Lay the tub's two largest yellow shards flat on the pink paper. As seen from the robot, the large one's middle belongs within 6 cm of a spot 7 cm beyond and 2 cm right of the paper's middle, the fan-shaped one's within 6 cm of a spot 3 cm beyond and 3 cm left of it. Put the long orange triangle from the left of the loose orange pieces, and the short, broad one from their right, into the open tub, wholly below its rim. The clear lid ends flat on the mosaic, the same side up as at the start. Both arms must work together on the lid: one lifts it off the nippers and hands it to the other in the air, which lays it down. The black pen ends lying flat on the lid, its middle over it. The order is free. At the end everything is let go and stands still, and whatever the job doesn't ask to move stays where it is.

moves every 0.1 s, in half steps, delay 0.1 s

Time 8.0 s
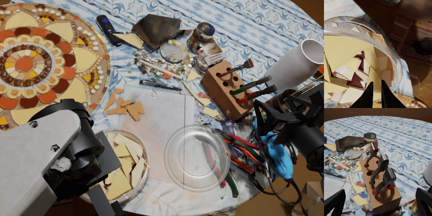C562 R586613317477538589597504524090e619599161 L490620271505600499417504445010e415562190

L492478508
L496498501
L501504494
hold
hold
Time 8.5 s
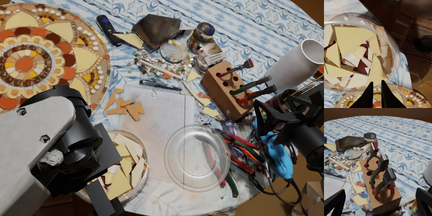C562 R586613317477538589597504524090e619599161 L489616272504600501416504445010e413559192

hold
L499510498500500502525
L500516498501500502525
L500516498501500502515
L504514499
L504514501e496492507
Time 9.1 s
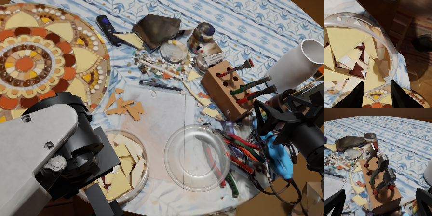C562 R586613317477538589597504524090e619599161 L488619271503600501416503445035e413559191

L503516503e496492507
L499510506
L495496513
L498496508
L499496504
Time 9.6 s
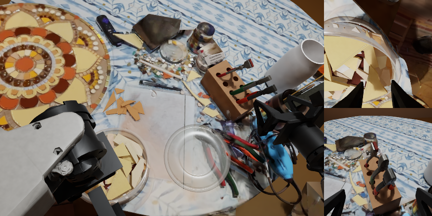C562 R586613317477538589597504524090e619599161 L489622270503600500416503445035e413559192

L501496504
L501496504
L499498504
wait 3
L501504502
L503510505
L503514505
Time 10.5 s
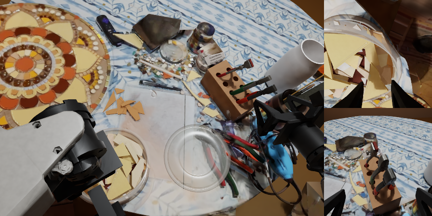C562 R586613317477538589597504524090e619599161 L489622271503600501416503445035e413559192

L504516501
L504514499
L505514497
L502512499
L503512497e497494505
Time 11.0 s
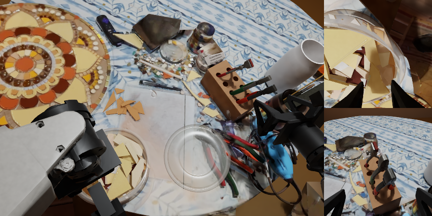C562 R586613317477538589597504524090e619599161 L489624272503600502417503445035e414560193

L505512497e497492505
L500508498
L498500508
L500506502
L500508500
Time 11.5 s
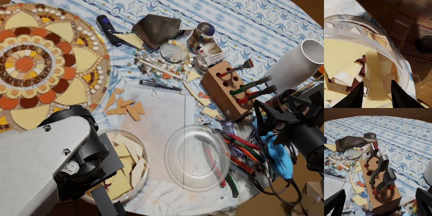C562 R586613317477538589597504524090e619599161 L490627272503600501416503445035e413560193

L500508500
L500508498
L501510496
L501510496
L500510498
L500500500
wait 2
L500504498
L501504496500500500476
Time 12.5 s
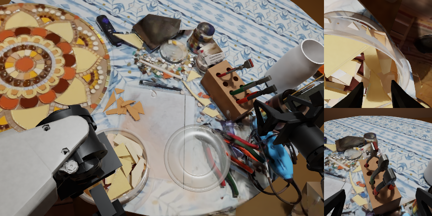C562 R586613317477538589597504524090e619599161 L489627272503600502416503445035e413560193

L500502498500500500476
L500502498500500500486
L502502500500500500488
L500502500500500500488
L500502500500500500488
L500492500
L500480500
L499456498
L499436498
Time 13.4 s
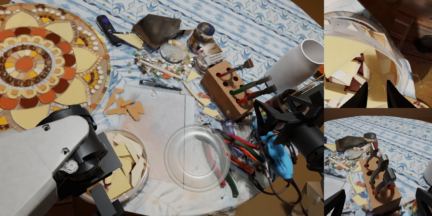C562 R586613317477538589597504524090e619599161 L490626271503600500416503445024e413559193

L497448505
L494476507
L500496498
L501498496
L499498498
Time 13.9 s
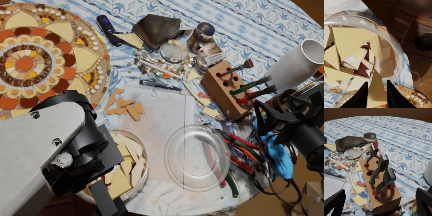C562 R586613317477538589597504524090e619599161 L489618272503600502416504446024e412557195

hold
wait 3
L523494518500488500490
L545488537501476502490
L552488541504480499490
L557484546504482499490
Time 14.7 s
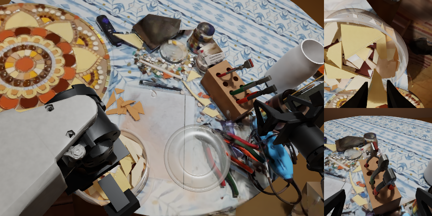C562 R586613317477538589597504524090e619599161 L495618276502600501423502436024e415561199

L550482549503474503490e531518571
L546482550505478503490e525506569
L555476556506478501490
L554474560506472501490
L551482553506476501490
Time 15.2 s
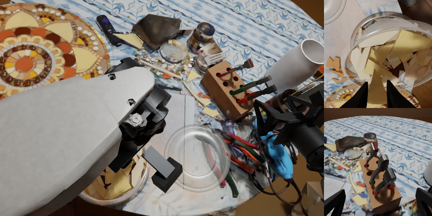C562 R586613317477538589597504524090e619599161 L505614285498600502440501420024e423565214

L557486548504478501490e531492577
L558486551503474503490e531480587
L547482554505474503490e526472582
L552484566508472502490
L556500560508470502490
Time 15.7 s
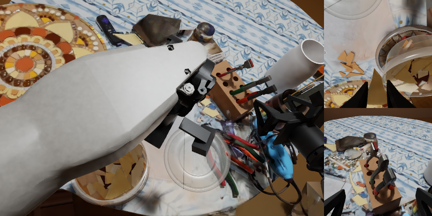C562 R586613317477538589597504524090e619599161 L516612296495600504459501409023e431566229

L544510539504480501490e534492555
L538534521500482502490e525492541
L524544528501476504490
L519544543507476504490
L523558518504484501490
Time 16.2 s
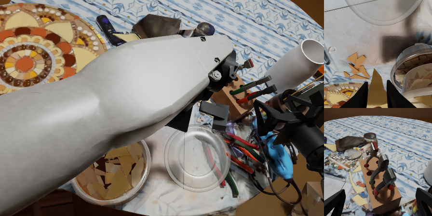C562 R586613317477538589597504524090e619599161 L523621304492600504480503402023e439567237

L515572499500488500490
L508584494500488502490e524532487
L503558497500490502490e516520493
L506550499500492500490
L507554506502490500490
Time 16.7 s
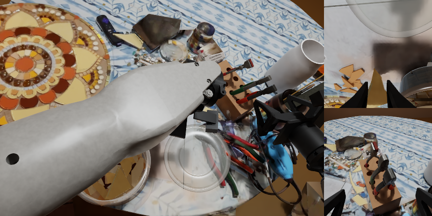C562 R586613317477538589597504524090e619599161 L525637303491599504489503401023e445573236

L505564503502490500490
L506558493498492500490
L506548491
L504536499e526532477
L506528501500498500490e526532477
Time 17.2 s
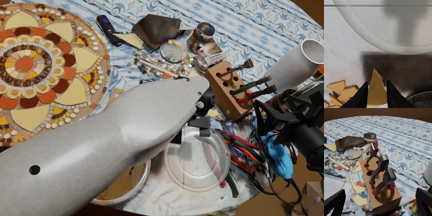C562 R586613317477538589597504524090e619599161 L524649305490599504496504400023e449580232

L507526497
L511528488
L507520497
L505516503
L503514505e519522482
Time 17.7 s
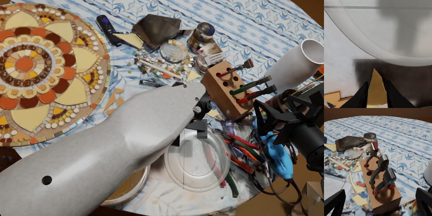C562 R586613317477538589597504524090e619599161 L525654304490599504496503400023e452584229

L504514501e522526476
L508516494500500500490
L509514488498500500514
L507504497500500500509
L503498503502500500507
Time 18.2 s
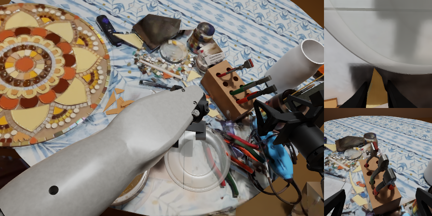C562 R586613317477538589597504524090e619599161 L525656304490599504496503400032e454587227

hold
L503498505
L503498503
hold
hold
hold
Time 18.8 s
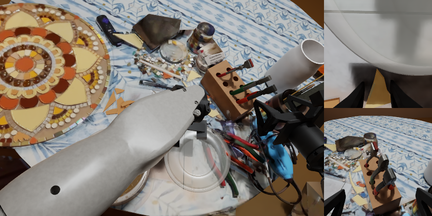C562 R586613317477538589597504524090e619599161 L526656304490599504496504400032e455586227

hold
L492476517499492496506
L483454531499484494507
L471460555500476490518
L466478568501474488515
L469496552498478489508e521514499
L477504536498482491514e526516496
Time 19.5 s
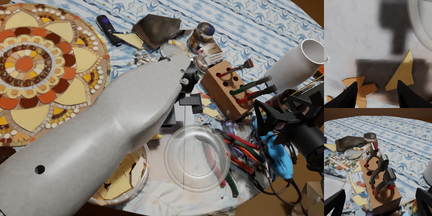C562 R586613317477538589597504524090e619599161 L518648317497600503516504401050e456586229

L493508523496486491514
L500510516496488493509
L493504523497488493500
L489498522499490494500
L493500513499494496500e518512494
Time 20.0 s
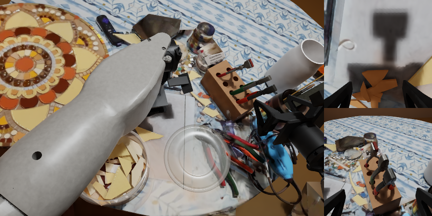C562 R586613317477538589597504524090e619599161 L516648324503600502526501404063e459588229

L500510502e521516490
L508522494
L509526488
L503518495
L500514498
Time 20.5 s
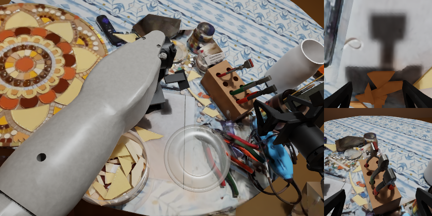C562 R586613317477538589597504524090e619599161 L516650324503600501527501404063e462590228

L502514499e519514490
L503510497e517514490
L506510493
L506508491
L503504497
